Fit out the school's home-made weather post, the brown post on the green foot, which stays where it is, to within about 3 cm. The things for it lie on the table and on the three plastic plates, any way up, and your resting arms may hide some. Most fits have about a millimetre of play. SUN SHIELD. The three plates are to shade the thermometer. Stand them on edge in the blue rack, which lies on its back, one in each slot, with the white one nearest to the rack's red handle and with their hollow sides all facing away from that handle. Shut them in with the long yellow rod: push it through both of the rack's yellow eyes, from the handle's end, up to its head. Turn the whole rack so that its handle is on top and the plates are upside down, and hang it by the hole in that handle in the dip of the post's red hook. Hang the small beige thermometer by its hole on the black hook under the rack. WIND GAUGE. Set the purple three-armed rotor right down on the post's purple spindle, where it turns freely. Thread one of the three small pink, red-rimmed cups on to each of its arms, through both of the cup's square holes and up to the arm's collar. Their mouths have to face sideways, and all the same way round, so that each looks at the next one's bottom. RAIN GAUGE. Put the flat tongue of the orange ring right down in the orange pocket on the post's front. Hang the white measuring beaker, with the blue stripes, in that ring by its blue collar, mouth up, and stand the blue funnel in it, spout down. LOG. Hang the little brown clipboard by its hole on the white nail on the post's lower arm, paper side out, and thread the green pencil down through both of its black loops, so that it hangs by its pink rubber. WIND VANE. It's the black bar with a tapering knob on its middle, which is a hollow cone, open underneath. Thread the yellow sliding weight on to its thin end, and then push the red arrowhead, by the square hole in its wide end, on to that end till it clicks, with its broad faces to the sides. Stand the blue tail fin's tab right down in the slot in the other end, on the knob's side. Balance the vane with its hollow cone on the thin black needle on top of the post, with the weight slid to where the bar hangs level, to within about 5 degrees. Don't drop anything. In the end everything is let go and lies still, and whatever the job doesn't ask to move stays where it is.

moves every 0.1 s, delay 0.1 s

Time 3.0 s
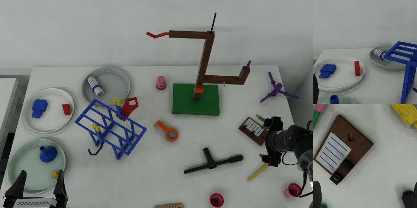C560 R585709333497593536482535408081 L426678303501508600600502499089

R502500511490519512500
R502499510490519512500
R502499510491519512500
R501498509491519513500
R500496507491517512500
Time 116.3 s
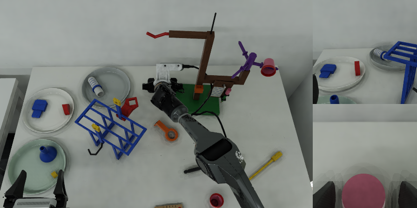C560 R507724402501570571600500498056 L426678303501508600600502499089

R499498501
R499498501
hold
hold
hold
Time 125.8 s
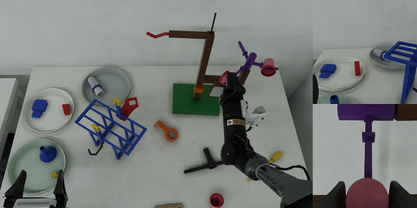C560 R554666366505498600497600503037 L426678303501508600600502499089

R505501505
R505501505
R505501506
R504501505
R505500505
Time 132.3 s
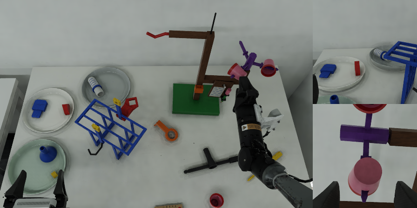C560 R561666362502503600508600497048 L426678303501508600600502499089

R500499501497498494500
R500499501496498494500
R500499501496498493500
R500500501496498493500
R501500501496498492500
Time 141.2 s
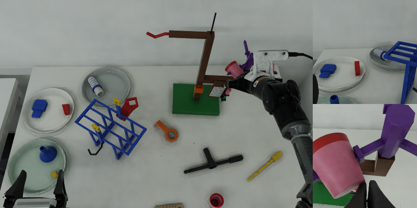C560 R565670368497572569600501503000 L426678303501508600600502499089

R484498512
R485498514
R487497515
R489496516
R491496516
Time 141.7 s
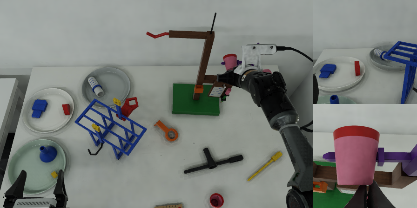C560 R559671374497572569600501503000 L426678303501508600600502499089

R493496515
R494496513
R495495511
R500494509
R506493508502501499500
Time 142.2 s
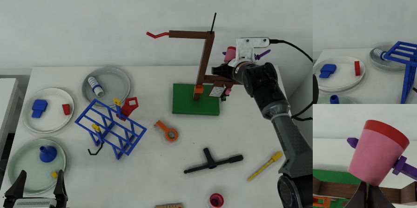C560 R557672380497573568600501503000 L426678303501508600600502499089

R506493506
R505492505
R503492504
R503492503
R501489500503500499500
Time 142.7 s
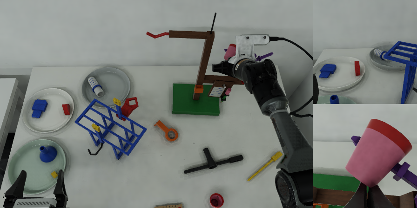C560 R558672382498573568600501502000 L426678303501508600600502499089

R499486496504500499500
R497486494504499499500
R495486493504499499500
R496486491503499499500
R498486490502499499500
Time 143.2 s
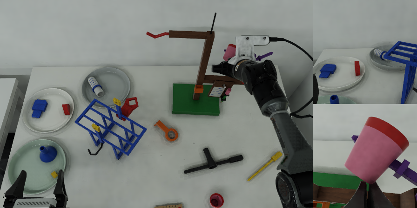C560 R557671381498573568600501502000 L426678303501508600600502499089

R500485489
R500484488
R500481486
R499478485
R498478486503499499500
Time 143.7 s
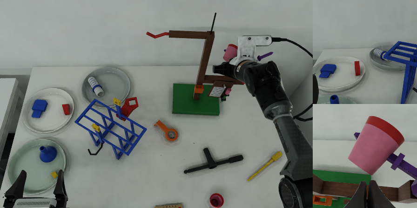C560 R557668378498573569600502502000 L426678303501508600600502499089

R497480488503499499500
R497485492503499499500
R498490494
R499493495
R500494496
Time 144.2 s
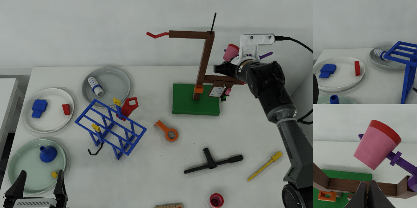C560 R556664376497572570600502503000 L426678303501508600600502499089

R500493496
R500494497
R500496498
hold
hold
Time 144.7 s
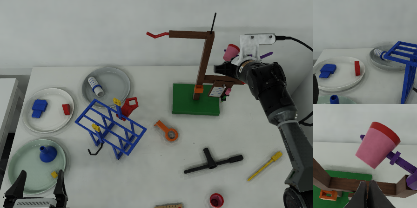C560 R556662375497571571600501503000 L426678303501508600600502499089

hold
hold
R496500495500495495500
R491500490500491490500
R486501482499487485500
R483502476498485483500
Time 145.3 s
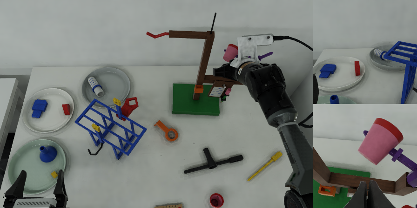C560 R555662373498571570600495508000 L426678303501508600600502499089

R484507469496489488514
R485511464494493494510
R487515463492496498506
R489519462490501504509
R491524462488506508509
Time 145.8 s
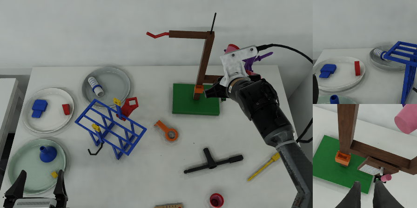C560 R548664359496575566596485522012 L426678303501508600600502499089

R493522470489507509506
R495523472488510511509
R497525472487512513509
R499528470485515514512
R500530469484517514508
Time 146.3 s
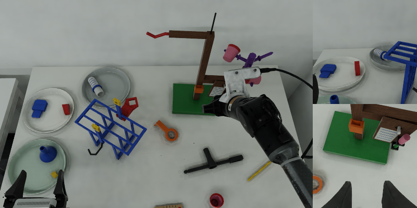C560 R546670346493582557599501511028 L426678303501508600600502499089

R502529470484518513511
R504529472484519513508
R503529472484519513511
R503530471484519512507
R502530471483519511510
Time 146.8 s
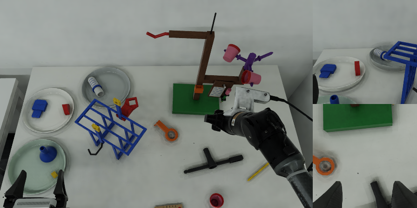C560 R546678334489588546597520485045 L426678303501508600600502499089

R502530470483519511507
R502530470482519511508
R502531469482519510505
R502531469481520509500
R502530468481520509500
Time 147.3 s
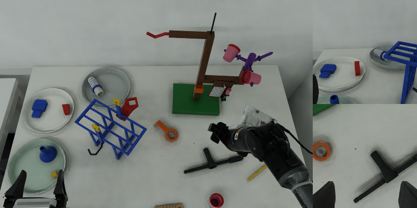C560 R547686323485592535586530458056 L426678303501508600600502499089

R502530468480520509500
R501530467480520508500
R501531467480521508500
R501531466479521507500
R501531465479521507500
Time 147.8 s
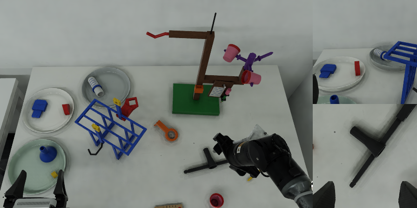C560 R547693313482595525567531432056 L426678303501508600600502499089

R500530465478521506500
R500530466479521506500
R499529468480521506500
R499530467480521506500
R498529468480520506500
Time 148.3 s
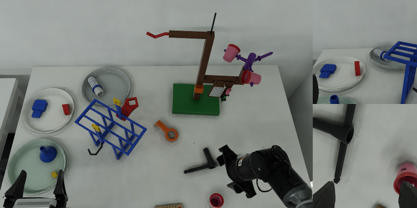C560 R547701303479597515543523413056 L426678303501508600600502499089

R498524474483515504500
R498521476484513503500
R498520477485512503500
R498520477485511503500
R498518478485509502500
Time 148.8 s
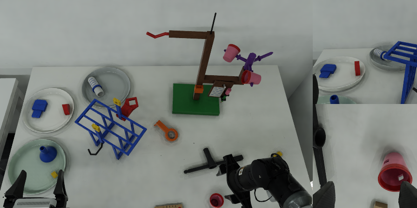C560 R547706297476597510524516404056 L426678303501508600600502499089

R498516480486507502500
R499516480486506501500
R499516479486505501500
R500516479486505501500
R500515478486505501500
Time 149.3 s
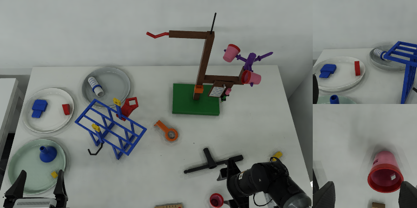C560 R547708294475597507516512402056 L426678303501508600600502499089

R499513480487504500500
R499512483488503500500
R498511484488502500500
R498511484488501500500
R498511484488501500500
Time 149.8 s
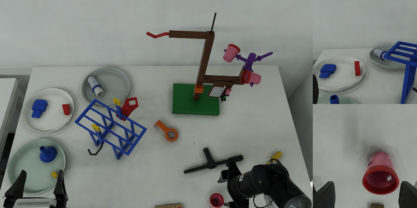C560 R548709293475597507513510401056 L426678303501508600600502499089

R498510484488501500500
R499509486490500500500
R499507488492500500500
R500504492495500500500
R500502495
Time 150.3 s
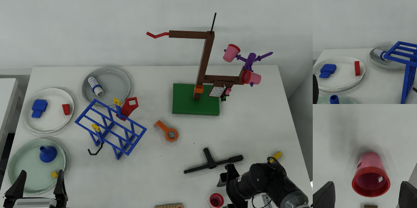C560 R547711290474597500511503401056 L426678303501508600600502499089

R500500497
hold
hold
hold
hold
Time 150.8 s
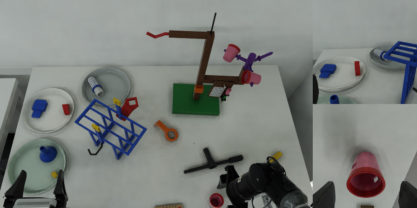C560 R547712289474597498511501401056 L426678303501508600600502499089

R500500500499495499500
R500499500498491498500
R500498501499489499500
R500497503500489499500
R500497504501489500500
R500497504501490500500
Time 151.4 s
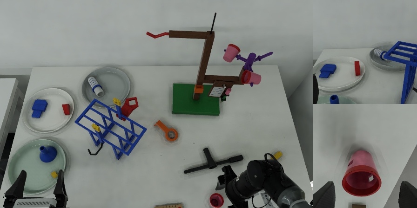C560 R547712288475597493522498402056 L426678303501508600600502499089

R500498504501488500500
R501499505501487500500
R501500505501486500500
R501500505501486500500
R501500504502488500500
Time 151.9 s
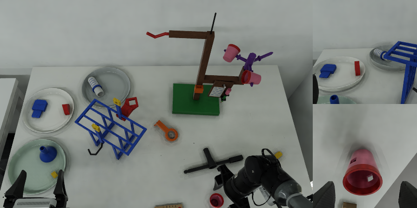C560 R546712289476596489538499407056 L426678303501508600600502499089

R501499503503490500500
R502498503502493500500
R502498503502496500500
R501498503
R502498503
